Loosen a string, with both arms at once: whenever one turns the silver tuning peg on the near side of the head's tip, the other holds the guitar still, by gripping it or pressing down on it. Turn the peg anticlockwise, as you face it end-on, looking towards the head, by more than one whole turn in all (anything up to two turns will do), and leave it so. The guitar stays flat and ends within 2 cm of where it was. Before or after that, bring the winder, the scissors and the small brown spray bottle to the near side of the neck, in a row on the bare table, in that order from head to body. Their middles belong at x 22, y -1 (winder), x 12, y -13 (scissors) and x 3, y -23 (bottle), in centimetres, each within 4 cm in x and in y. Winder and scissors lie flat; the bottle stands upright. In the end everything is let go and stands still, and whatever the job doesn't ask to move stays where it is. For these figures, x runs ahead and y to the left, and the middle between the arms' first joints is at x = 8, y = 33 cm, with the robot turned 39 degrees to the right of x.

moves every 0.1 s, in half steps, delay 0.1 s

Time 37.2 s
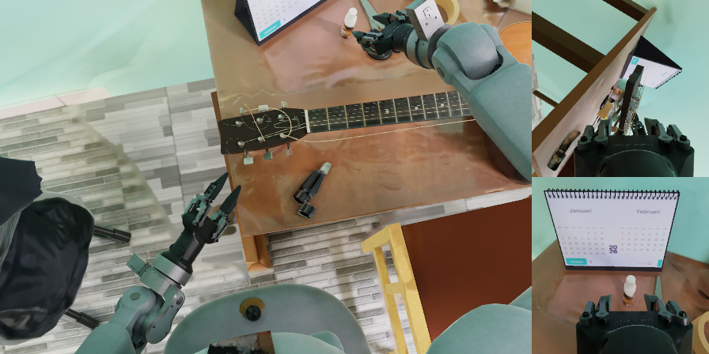C579 R547784383461575553579498561050e618697268 L484792309554505584457416532050e409734181

R501500508e501488510
R499496506e503486508
R503494506
R505494505
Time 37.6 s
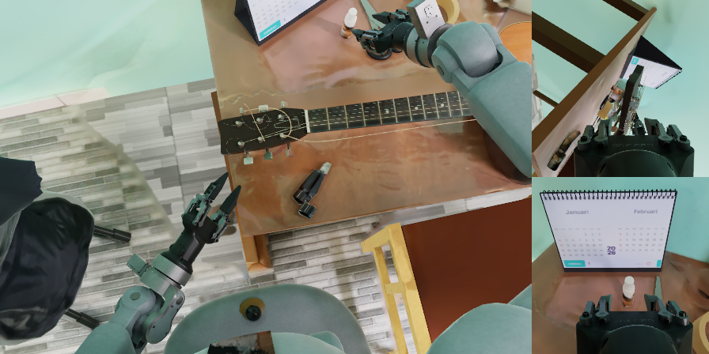C579 R547784385461575553580499560050e617696270 L484792309554505584457416532050e409734181

R502494504
R502494504
R500496502
hold
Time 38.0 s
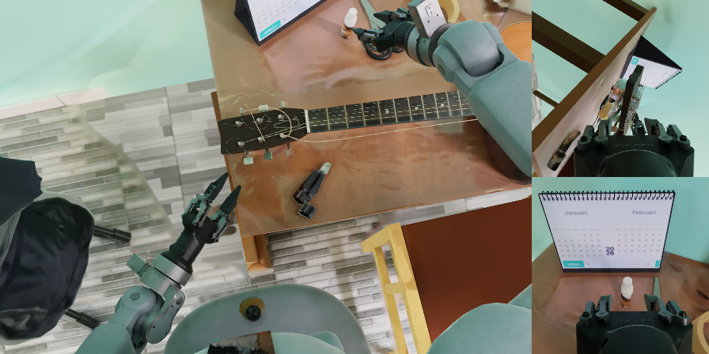C579 R548784385461575554580499560050e617696270 L484792309554505584457416532050e409734181

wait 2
R497516506
R493536511
R489550509
R489552509
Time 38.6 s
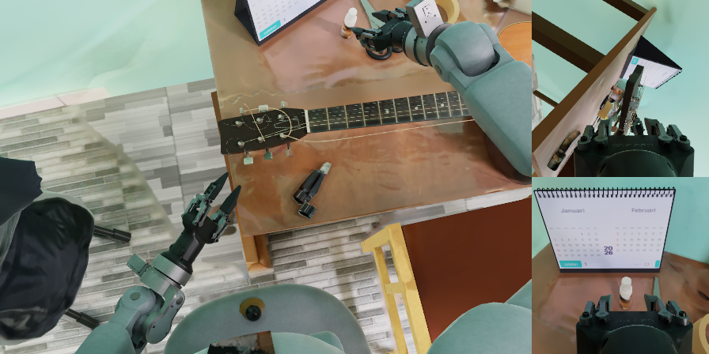C579 R547788387461574554580499559050e615698271 L484792309554505584457416532050e409734181

R490550513
R488548518
R484542520
R484540522
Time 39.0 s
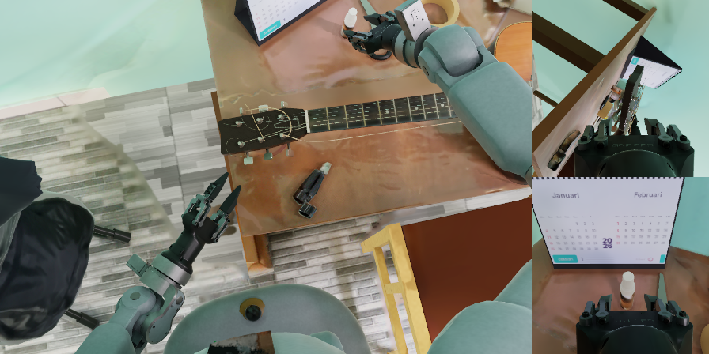C579 R545797390461574554580499560050e609703275 L484792309554505584457416532050e409734181

R486530518
R490522513
R495512507500502500460
R498506502500500500460
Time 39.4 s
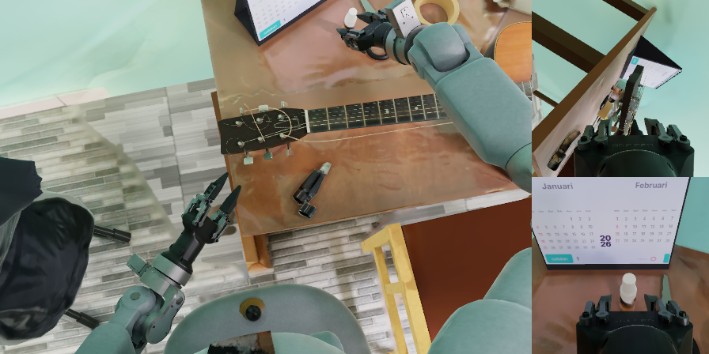C579 R542802393461574554581499559046e604706278 L484792309554505584457416532050e409734181

R500504498500500500460
R500504498500500498477
R500504496500500498477
R498504496498500500477
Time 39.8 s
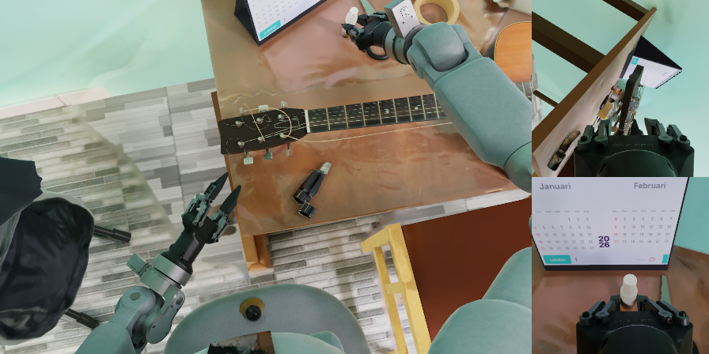C579 R542802394462574555581498559024e604706278 L484792309554505584457416532050e409734181

R501488492
R505472489
R516450480502508500490
R525438471502516500490
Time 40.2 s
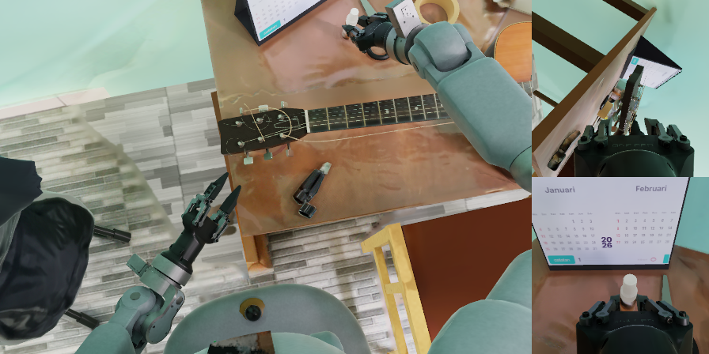C579 R543799392462575555582499558024e607704276 L484792309554505584457416532050e409734181

R527438455500518500490
R527436453500520502490
R512462468500512502490
R499486488
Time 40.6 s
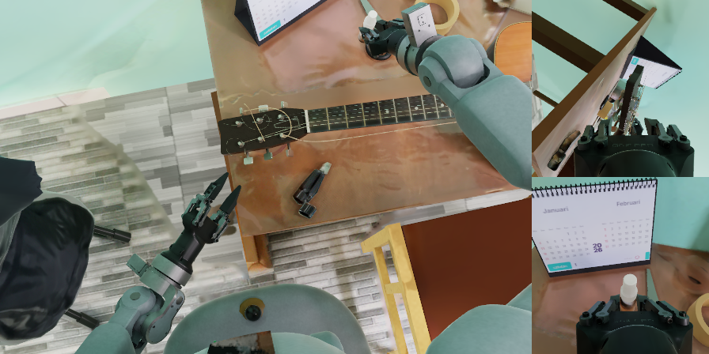C579 R550787385470575559589499546024e616700267 L484792309554505584457416532050e409734181

R496498497e502492504
hold
R502496502
R502494504
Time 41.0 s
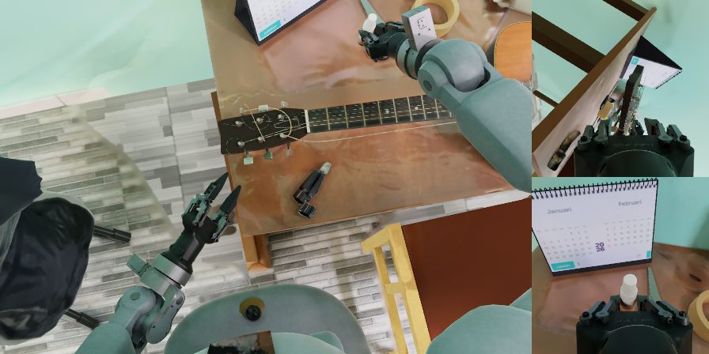C579 R549787383470575559589500545024e618699267 L484792309554505584457416532050e409734181

hold
hold
hold
hold
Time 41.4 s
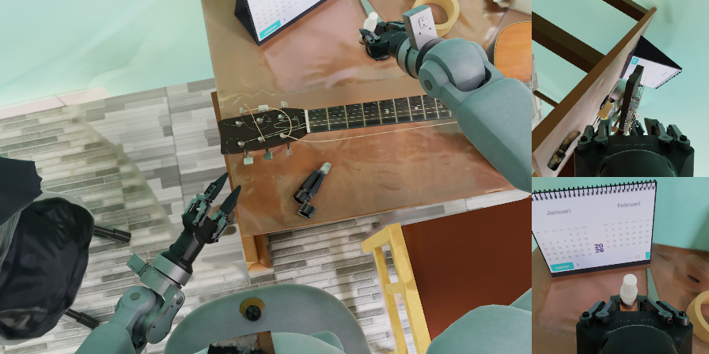C579 R549787383470575559589499545024e618699266 L484792309554505584457416532050e409734181

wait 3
R512480482500508500490
R526462465500518500490
R536446445500524498490
R537438435500526500490
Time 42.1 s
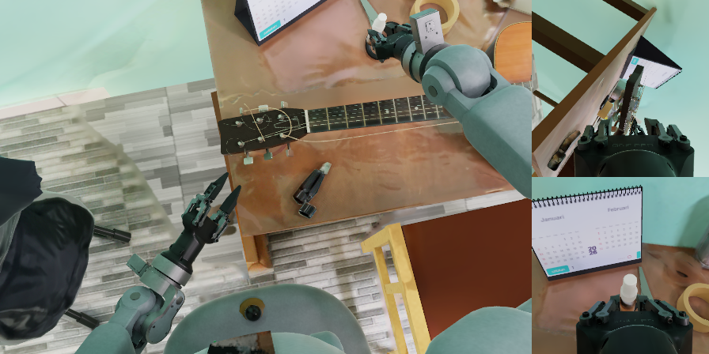C579 R554781380477575562593499536024e622696262 L484792309554505584457416532050e409734181

R532434434500526500490
R535440435500524500490
R526452445500518500490e531446472
R527466453500516500490
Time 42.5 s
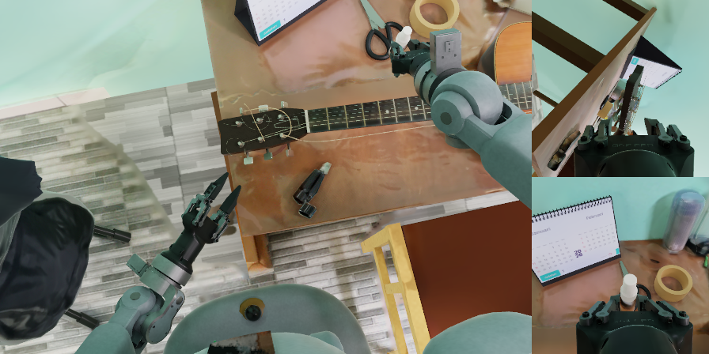C579 R563768368490575566599499517024e630687254 L484792309554505584457416532050e409734181

R523474455500516500490
R527480455500516500490
R527482455500514500490
R529486454500514498490
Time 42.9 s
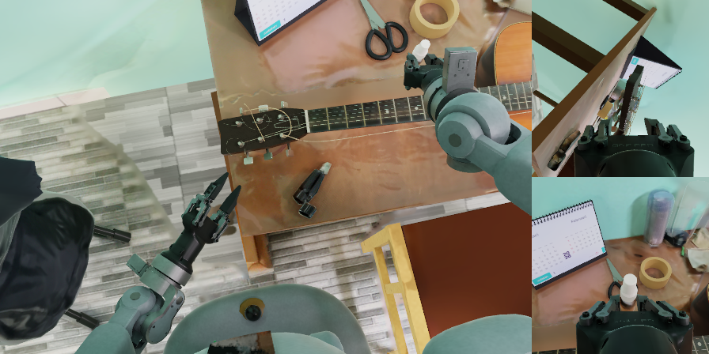C579 R569763359498574567600499504024e634677249 L484792309554505584457416532050e409734181

R529490452500514498490
R526494451498514500490
R530498450498516500490
R531500452498516500490
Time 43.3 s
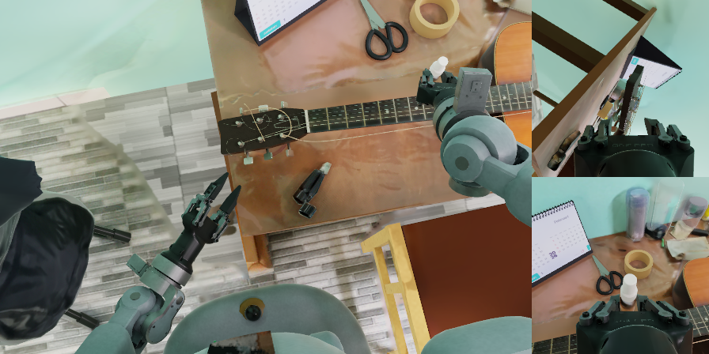C579 R575760350506574567600499492024e636669246 L484792309554505584457416532050e409734181

R530508450498514500490
R530510450500514498490
R530518448498516498490
R528522450498516500490
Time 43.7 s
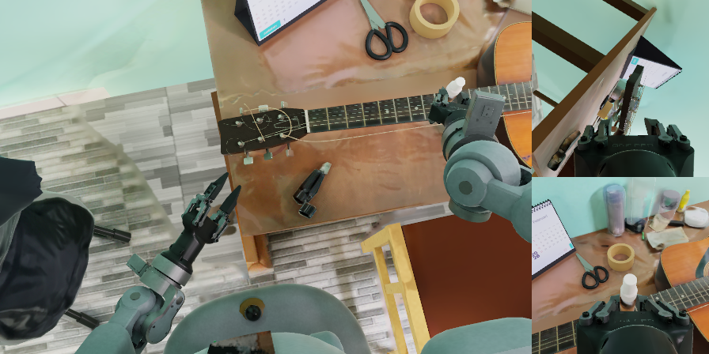C579 R582761341514574566598499480024e637662244 L484792309554505584457416532050e409734181

R529530456498516500490
R527536456498516498490
R522540461498514500490
R518546464498514500490
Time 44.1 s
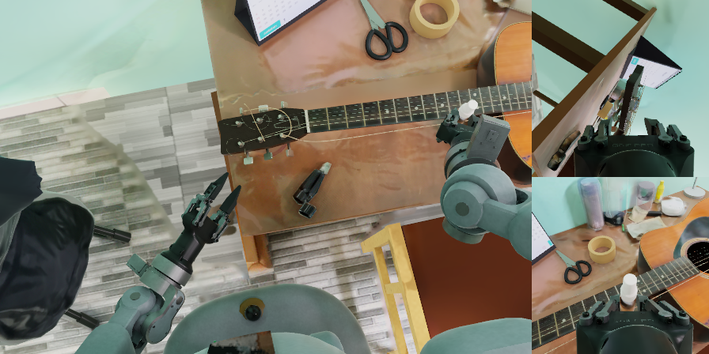C579 R588766333522574563595499468024e637662244 L484792309554505584457416532050e409734181

R521550469498516500490
R517554470498516500490
R515554476498516500490
R513556476498516500490
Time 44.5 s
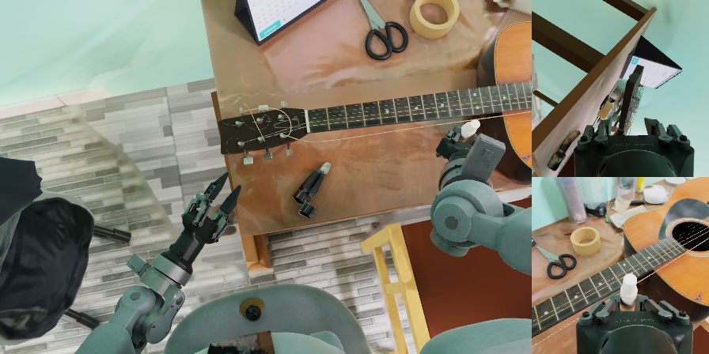C579 R592775327529574560590499457024e637669244 L484792309554505584457416532050e409734181

R514554478500516500490e490564485
R513558476498516500490e488566481
R516558478498518500490
R516556482500518500490
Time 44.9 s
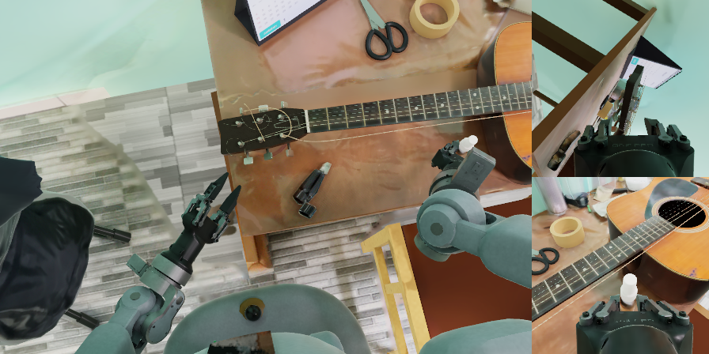C579 R595786323536575556585499447024e635680242 L484792309554505584457416532050e409734181

R507534487500510500490
R507532487498508498490
R507534491500508498490
R505536489500508500490
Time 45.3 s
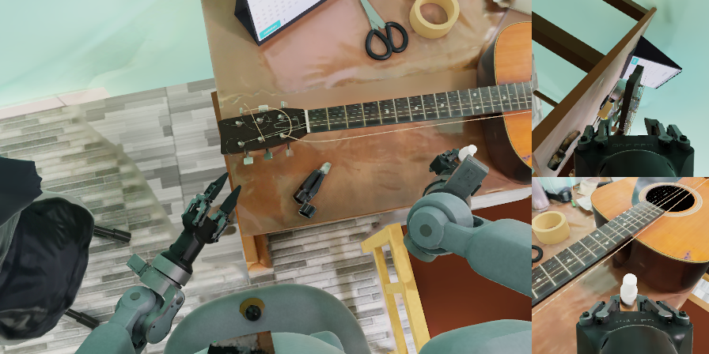C579 R597793320541574553580499440024e632688241 L484792309554505584457416532050e409734181

R505522493
R503518496
R503520496
R501522494
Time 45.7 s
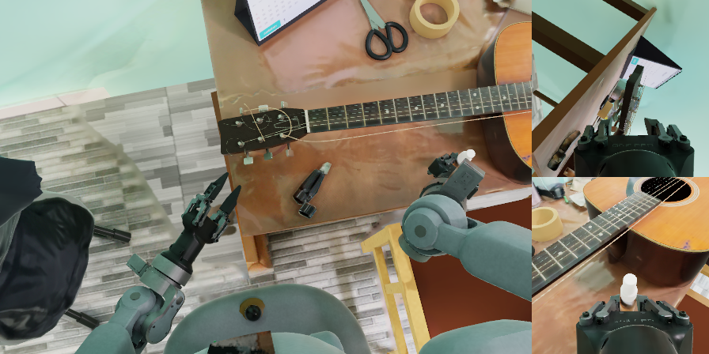C579 R597797319543574552578499438024e631691240 L484792309554505584457416532050e409734181

R502518496
R500516496
R502514496
R502516496e494516487
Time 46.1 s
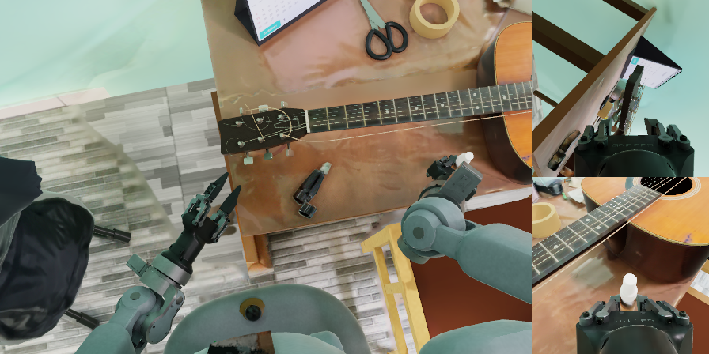C579 R598800319543574552578499438024e630693240 L484792309554505584457416532050e409734181

R502514498e494516487
R500510496498500500527
R500504498500500500527
R500502498500500500524
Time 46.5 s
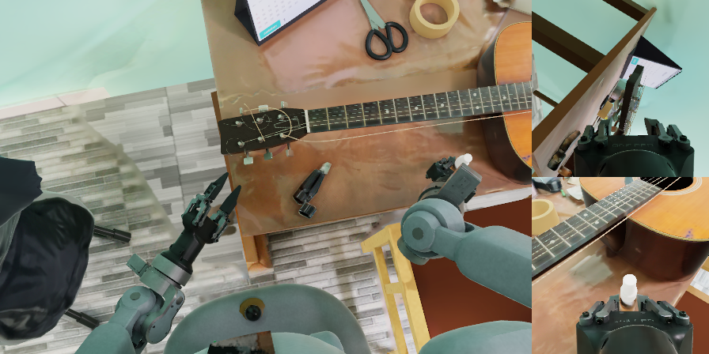C579 R598802319543574551578498438026e630695238 L484792309554505584457416532050e409734181

R500504498500500500509
hold
hold
hold
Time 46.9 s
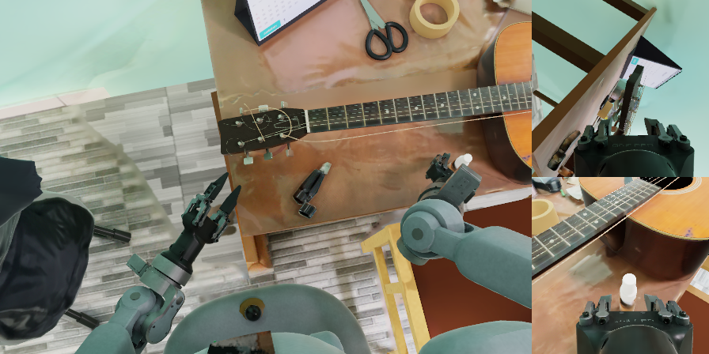C579 R598802318543574551578499437050e630695238 L484792309554505584457416532050e409734181

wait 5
R491480489
R481460478
R477428477498488502492
R477408479496478502492
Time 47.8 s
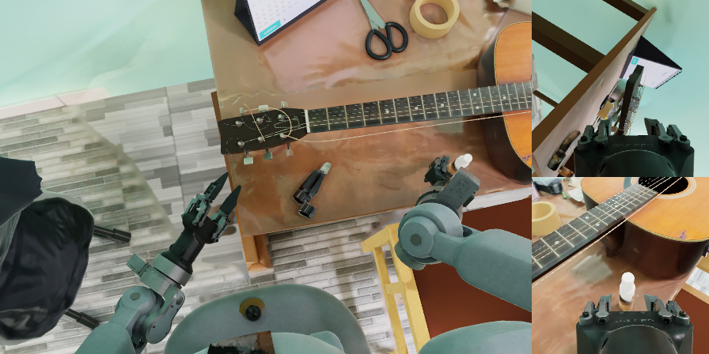C579 R596797315542575552579498438050e631691238 L484792309554505584457416532050e409734181

R484402498498474500494e531392510
R483408512498474500500e524394513
R484432532498480500500
R481456545498484500500
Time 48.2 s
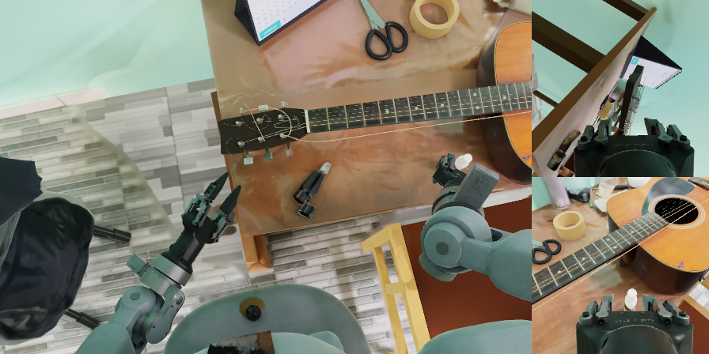C579 R592779316532576556588497453043e637673240 L484792309554505584457416532050e409734181

R478474553498486500500
R481480559500486500500
R481490561500486502500
R481494559500486500500
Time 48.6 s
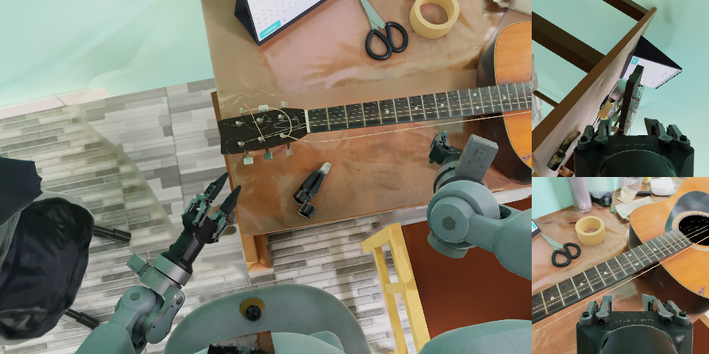C579 R588775326525578558593497464043e637671242 L484792309554505584457416532050e409734181

R481496559500488500500
R479496559500488502500
R481496559500488502500
R483496558500486500500
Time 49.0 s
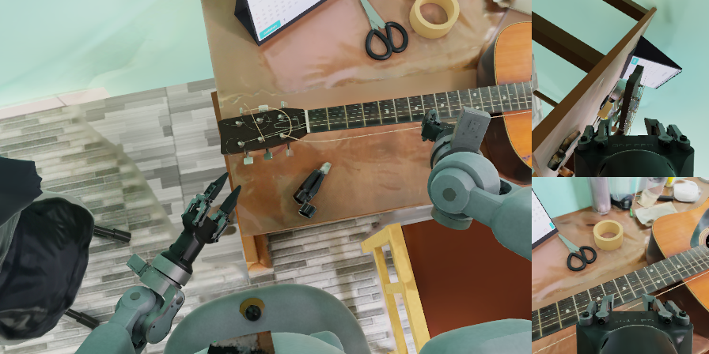C579 R583775337519579559596497474043e635677243 L484792309554505584457416532050e409734181

R483498560500486500500
R483500560498488500500
R481504559498488500500
R481506561500488502500
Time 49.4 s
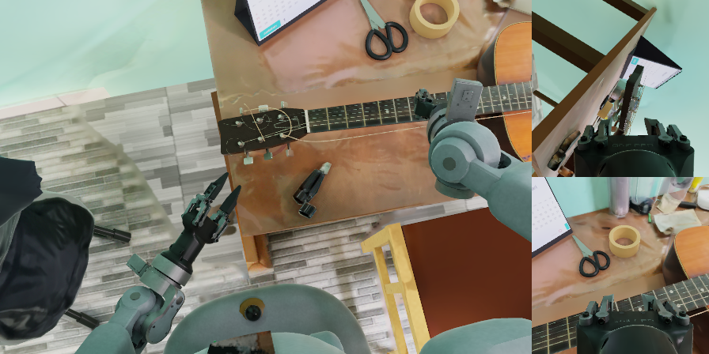C579 R579776348512580559599496484043e633684245 L484792309554505584457416532050e409734181

R483512556500488502500e479544513
R484514554500486500500e478542517
R482518552498488500500
R484520554498488500500
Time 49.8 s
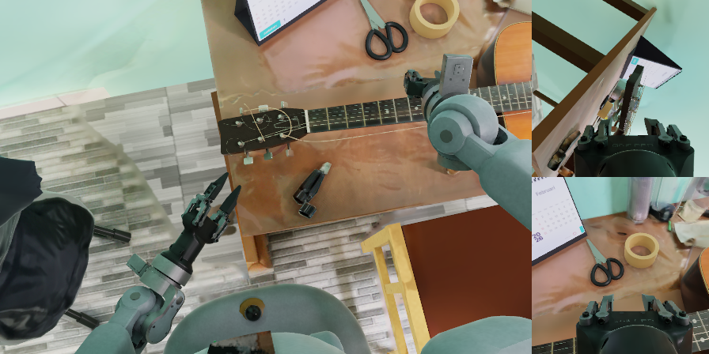C579 R574779359506580559600497495043e629693248 L484792309554505584457416532050e409734181

R482524552498486502500
R486526550498488500500
R488528548498488500500e481508541
R484530548498486500500e481502545
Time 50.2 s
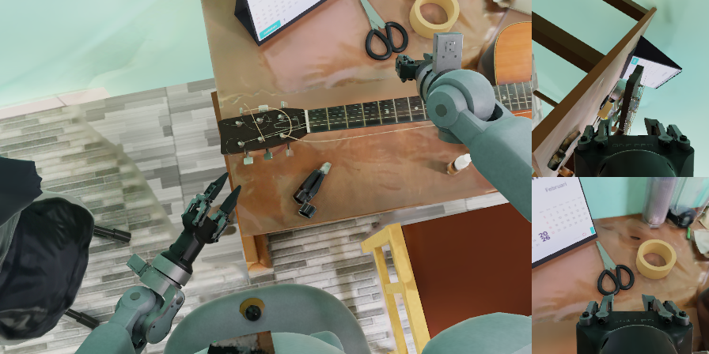C579 R570784368499581558600498506043e624698254 L484792309554505584457416532050e409734181

R492530549500488498500
R486532548498488500500
R485534546498486500500
R488530550498488500500e476496549
